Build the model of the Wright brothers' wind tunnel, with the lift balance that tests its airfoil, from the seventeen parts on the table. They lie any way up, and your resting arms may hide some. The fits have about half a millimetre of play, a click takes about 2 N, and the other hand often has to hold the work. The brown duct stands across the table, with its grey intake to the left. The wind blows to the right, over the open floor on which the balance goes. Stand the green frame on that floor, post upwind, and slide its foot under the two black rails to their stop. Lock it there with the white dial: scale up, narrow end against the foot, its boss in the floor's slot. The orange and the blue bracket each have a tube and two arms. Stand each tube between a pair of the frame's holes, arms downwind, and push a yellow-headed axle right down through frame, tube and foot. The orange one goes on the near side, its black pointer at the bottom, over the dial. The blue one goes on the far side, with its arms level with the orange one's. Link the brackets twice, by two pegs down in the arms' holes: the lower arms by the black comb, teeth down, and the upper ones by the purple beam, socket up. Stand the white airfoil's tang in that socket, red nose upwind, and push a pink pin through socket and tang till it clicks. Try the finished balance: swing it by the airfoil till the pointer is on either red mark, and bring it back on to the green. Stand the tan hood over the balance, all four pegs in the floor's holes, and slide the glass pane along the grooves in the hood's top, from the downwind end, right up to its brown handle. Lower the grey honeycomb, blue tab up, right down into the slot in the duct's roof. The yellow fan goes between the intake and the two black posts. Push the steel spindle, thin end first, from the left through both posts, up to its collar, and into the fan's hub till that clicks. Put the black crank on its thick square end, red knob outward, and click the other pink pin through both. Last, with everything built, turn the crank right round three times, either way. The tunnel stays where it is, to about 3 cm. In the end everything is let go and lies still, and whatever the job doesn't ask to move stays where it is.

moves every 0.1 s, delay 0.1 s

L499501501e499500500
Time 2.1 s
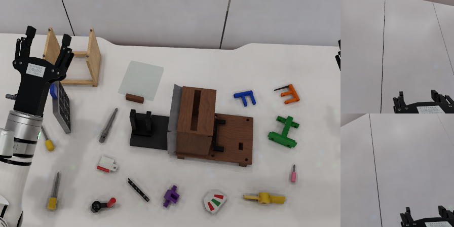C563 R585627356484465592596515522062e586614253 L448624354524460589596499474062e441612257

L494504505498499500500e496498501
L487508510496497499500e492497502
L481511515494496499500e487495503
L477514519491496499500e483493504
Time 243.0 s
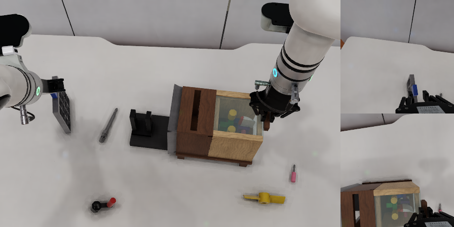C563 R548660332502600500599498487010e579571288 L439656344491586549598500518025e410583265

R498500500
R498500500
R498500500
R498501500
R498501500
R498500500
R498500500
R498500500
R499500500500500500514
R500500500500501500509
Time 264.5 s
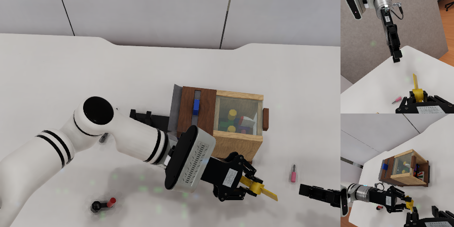C563 R559652293434563541572569508035e629579212 L541664297588545483460548422020e443603271

R492503490491507516500 L499498498
R491503491491507516500
R491503492491507515500
R490503495491506515500
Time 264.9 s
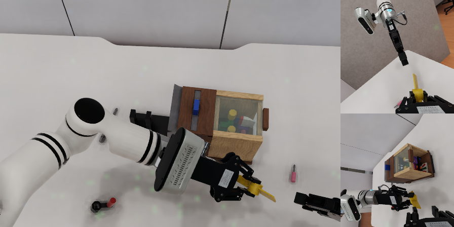C563 R556653288425553540555583491035e625586208 L541664297588544483461548422020e444604270

R490503496492505514500
R492502498495503510500
R494502500497501505500
R494502502498501503500 Le498496504
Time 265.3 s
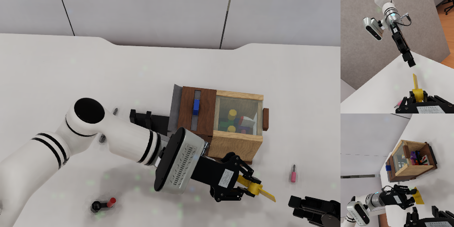C563 R553654287420546539542589481035e622591208 L541664297588544483461548422020e443604270

R493503502498501503500 Le498496504
R493503502498501503500 L499499505
R494503502498501503500
R496502502 L500501498
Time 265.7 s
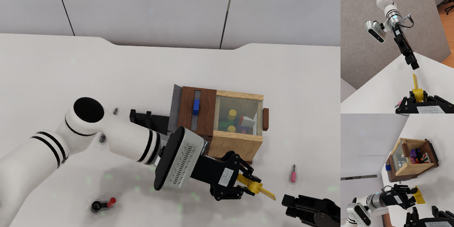C563 R550656288419544539538590478035e621593209 L541663297589543483461549422020e443603271

R498501501
hold
hold
hold
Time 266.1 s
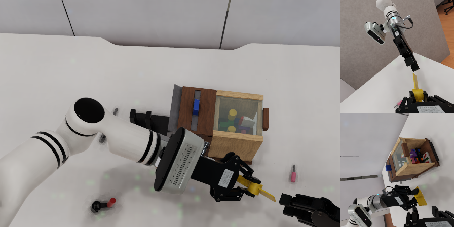C563 R550656288419544539538590478035e621594209 L541664297588544483461548422020e443603271

hold
hold
R496503502
R492506504
R490506505
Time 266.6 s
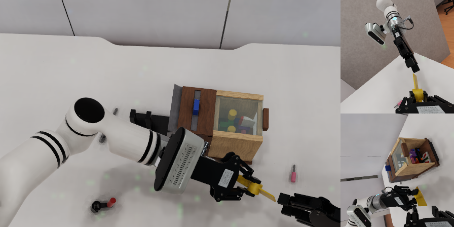C563 R548657289419544539537590477035e620595210 L541664297588544483461548422020e443603271

R491505505
R494504503
R495503502
R495504503500500500500
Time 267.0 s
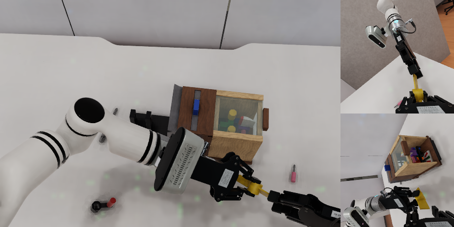C563 R545659290419544539537590477035e619597212 L541664297588544483461548422020e443603271

R494504503
R495503502
R497501501
R499501501
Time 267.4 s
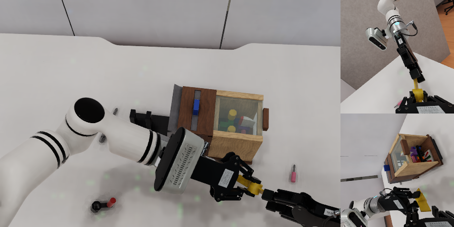C563 R543660291419543539537590477035e619598213 L541664297588544483461548422020e443603271

R499501500500500500493
R499501500500500500493
R500501499500500500475
R502500499500500500479
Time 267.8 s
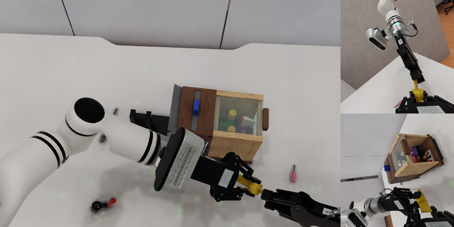C563 R543660292419543539537590477019e618598213 L541663297588544483461548422020e443603271

R501500499500500500489
R501500499500500500490
R501500499500500500490
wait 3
L500501501501500500514
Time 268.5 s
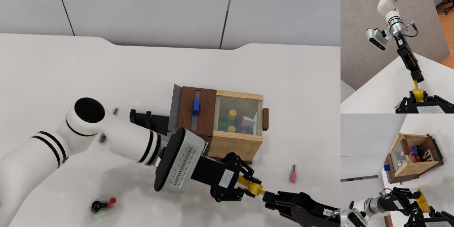C563 R543660291419543539537590477019e618598213 L541663297588543483461548422020e443603271

L500501501501500500510
L500500500500500500506
hold
hold
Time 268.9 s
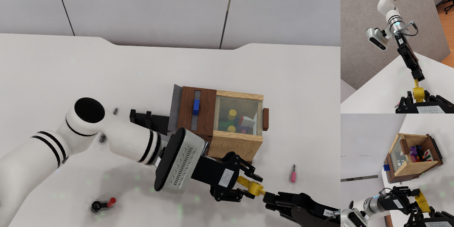C563 R543660291419543539537590477019e618598212 L541664297588544483461549422029e441602271

hold
L489494502
L477489505
L470492509496495505500
L470497510492490509500
R496488497496500504490 L470501512493488510500
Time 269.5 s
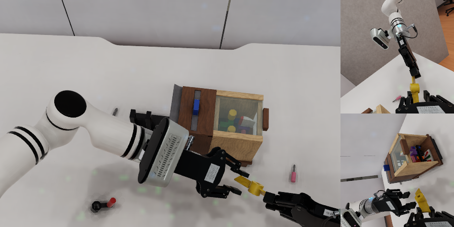C563 R543660291419543539537590477019e619597212 L531660299587547485464541416029e434600270

R493476492492501507490 L470503512493487511500
R488469491490501508490 L473503511493489510500
R486469492489501508490 L476503511494490508500
R487474493491501507490 L481503508496491506500
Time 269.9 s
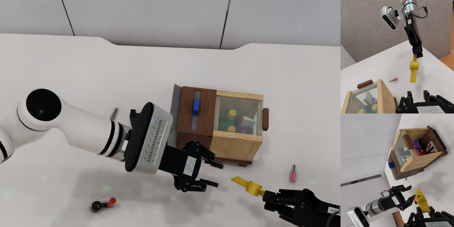C563 R539648288415540535526589462019e622593213 L521661303582558494475525407029e423594269

R482476496491502506490 L482503507496491506500
R477475497489503505490 L481503508495490507500
R477475498491502504490 L482503508496491506500
R475481503491503503490 L481503508496491506500
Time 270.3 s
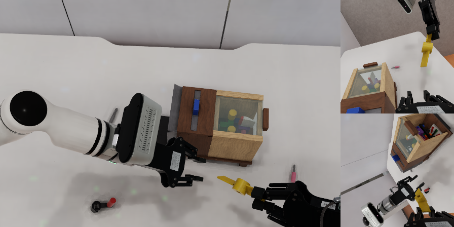C563 R531638287414538533517584448019e626587217 L514662305577564500486516402029e418590268

R471485507489505503490 L480504508495490506500
R471485508491504502490 L482503508496491506500
R472491513492505500490 L482503508496490506500
R470496517492506500490 L482502509496489506500
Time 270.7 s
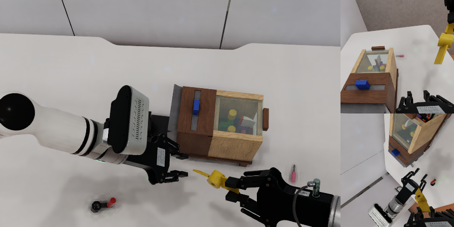C563 R520635290416542534508572431019e628580233 L506664308571570505501506400029e414585268

R474495517495505499490e491466581 L483502509497490505500
R475499520495506498490e476469581 L483503509497490505500
R472503523492509498490 L481504509496488505500
R475502517494507499490 L484502508498491504500
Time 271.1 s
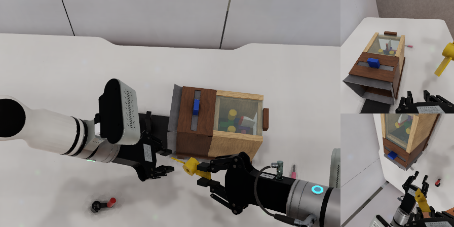C563 R510636298422548539500563423019e621571261 L499666311564576512519499402029e411579268

R476506514493507499490e470505534 L483503509498490505500
R478514518490511498490e465510532 L480504510496486505500
R482510512492508499490 L486501510499491503500
R482512512493509498490 L484503510499490504500
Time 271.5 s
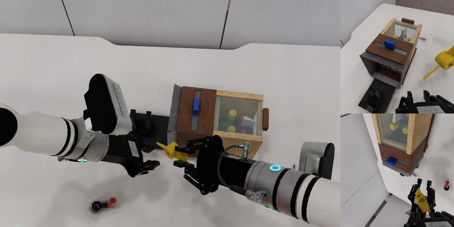C563 R502640305428554543492555417019e606572276 L491667314557580518534497406029e410573269

R483518519492514496490e462515521 L480506509496485505500
R481519519492515496490e458520518 L477504514498484505500
R483523516490515496490 L478504515499484505500
R485523515492515495490 L478505514499485505500e499497500
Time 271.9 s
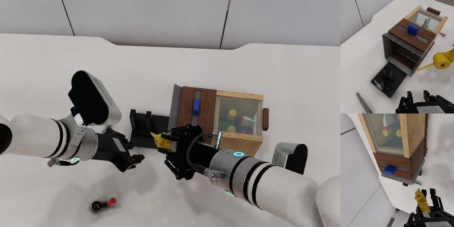C563 R497648314443564551476546415019e591577283 L481671317545585525559493420029e409569271

R486521515494516495490e455518506 L479505515500485504500e497506495
R489522513494516495490e456520502 L477512509498483504500
R491524512494516494490 L478513507498484504500
R492523512495516494490 L480513508499484503500
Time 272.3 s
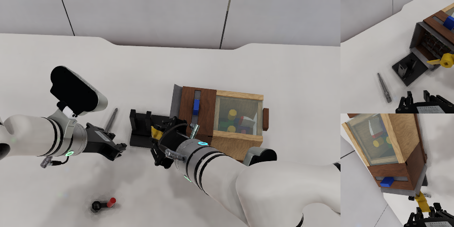C563 R493657323463573558459543420019e573583285 L472673324533588535578495438029e409571269

R492521511496516494490 L479515507499483503500
R494513504497509496490 L488510503499490502500
R494511504498507497490 L491510503499492502500
R498512510499508497490 L490510507500489501500
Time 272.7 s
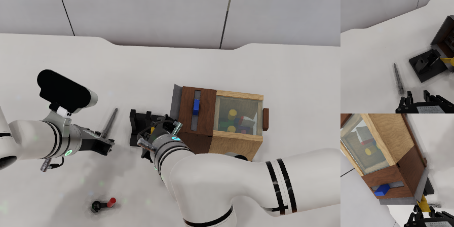C563 R492663327478577561448543427019e559585283 L465677327523589539589497454029e409577267

R497512509499507497490 L490511505500489501500
R497508503499504498490e482492499 L495508501499494501500
R497504503e490489502 L499507500500497500500
R499502507 L500507502500497500500
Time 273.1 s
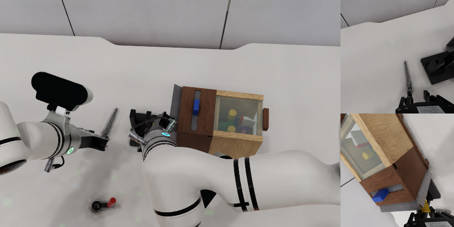C563 R491666330484578561444544430019e552584281 L462680329518589542593498464029e410581266

R502502510 L499507501
R502503506 L500506502500498500500
R501503506 L501505502
R501503506e498493502 L501506501500498500500
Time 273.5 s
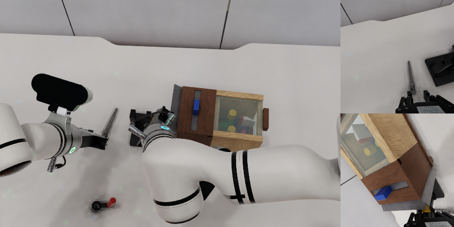C563 R491667334485577561444545430019e551583282 L461683330516589542594499467029e411583266

R501503505e497493502 L500506502
R500501504 L501504500500499500500
R501501502 L502502499
L502501498
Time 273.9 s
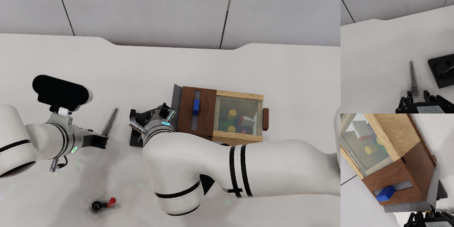C563 R491667335484577561444544430019e551582282 L461684331514589543595499469029e412584266

L502501499
hold
L502500499
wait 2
R500499501
R500497502501498501490
R498497501
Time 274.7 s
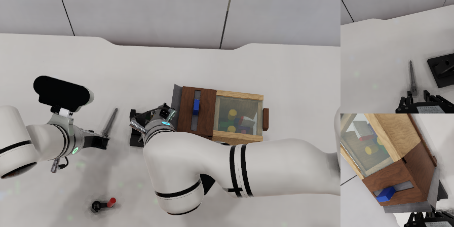C563 R491667335483577561445545429019e551582282 L461684331515589543595499469029e412585266

R497500500
R496500499
R497500499
hold
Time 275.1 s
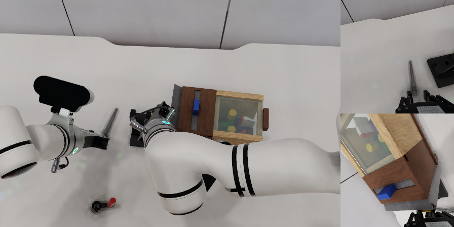C563 R491667336483577562445545429019e551582282 L461684331515589543595499469029e412585266

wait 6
L501506502
L502511504
L503513505
L503511505
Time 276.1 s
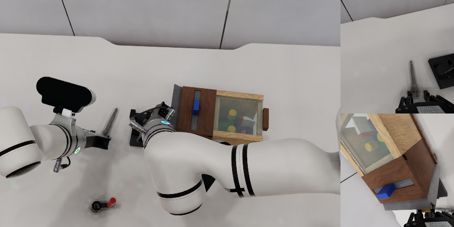C563 R491667335483577562445545429019e551582282 L462688332514589543595499469029e414587267

L502508503
L502507502
L501507502
L501507503
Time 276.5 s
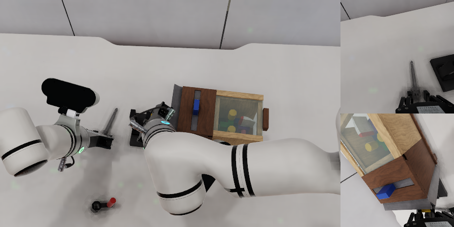C563 R490667335483577562445545429019e551582282 L462691334515589543595499469029e416588268

L501507503
L501504502
L501502500
L500502501
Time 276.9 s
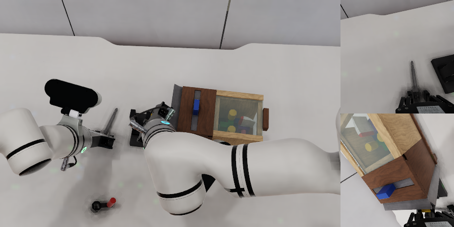C563 R490667335483577562445545429019e551582282 L463692334515589543595499469029e418589268

L499502501499500500492
L499501500499500500492
L498500500500500500474
L496500500500500500478
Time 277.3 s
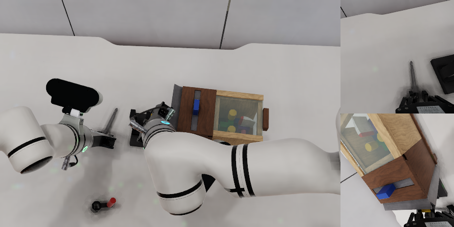C563 R490667335483577562445545429019e551582282 L463693335515589542595498469013e418589269

L496500500500500500488
L497500500500499501488
L498500500500499501488
hold
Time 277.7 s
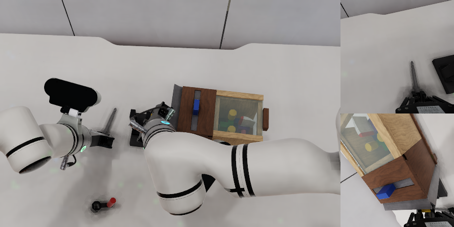C563 R490667335483577562445545429019e551582282 L462693335514590542595499470012e418589269

hold
hold
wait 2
L499492500500503500490
L499483499501505500490
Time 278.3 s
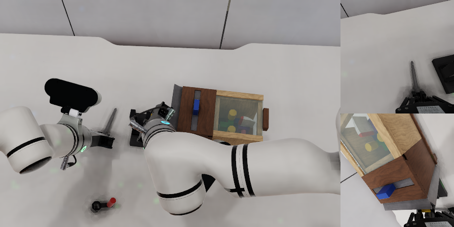C563 R490667335483577562445545429019e551582282 L463692334516590541595499468012e417588269

L496483503503510502490
L495488504503516503490
L495490505503517502490
L495488509505516502490
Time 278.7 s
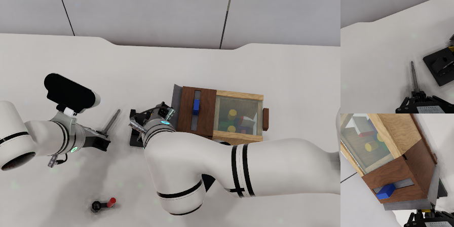C563 R490667335483577562445545429019e551582282 L462687333522589540585503448012e414581271

L494489509505516502490
L494490509505517502490
L495487512506515501490
L496487512506514500490e491504489
